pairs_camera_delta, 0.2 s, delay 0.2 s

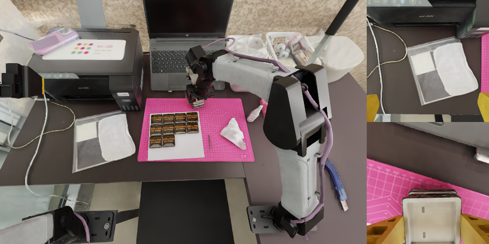R 61 -105 645, -9 25 96, 94 -30 17, 48. L -369 -73 318, -5 1 100, 100 -3 5, 94. Camera 562, 2 -48 -88

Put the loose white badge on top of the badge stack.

R: position x=+1 y=+4 z=+4 rotation rx=-0.4 ry=+0.3 rz=-0.4 grip=-3 | L: position x=+0 y=+0 z=+0 grip=+1
